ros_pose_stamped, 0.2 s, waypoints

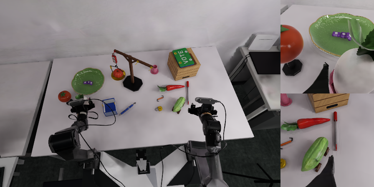R 205 -338 210, 74 -14 -65, -18 -98 1, 68. L 347 359 109, 90 17 -40, 17 -98 -2, 76. Camera -148 1 1034, 49 -1 -87, -7 -100 -3
right_pose: {position: {x: 0.2049, y: -0.3377, z: 0.2097}, orientation: {x: 0.905, y: -0.078, z: 0.415, w: 0.044}}
right_gripper: {position: 0.0681}
left_pose: {position: {x: 0.3469, y: 0.3591, z: 0.1092}, orientation: {x: -0.833, y: -0.068, z: -0.547, w: 0.056}}
left_gripper: {position: 0.0760}

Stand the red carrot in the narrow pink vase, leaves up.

right_pose: {position: {x: 0.2050, y: -0.3376, z: 0.2098}, orientation: {x: 0.905, y: -0.079, z: 0.415, w: 0.043}}
right_gripper: {position: 0.0684}
left_pose: {position: {x: 0.3272, y: 0.3560, z: 0.1176}, orientation: {x: -0.834, y: -0.069, z: -0.544, w: 0.057}}
left_gripper: {position: 0.0769}
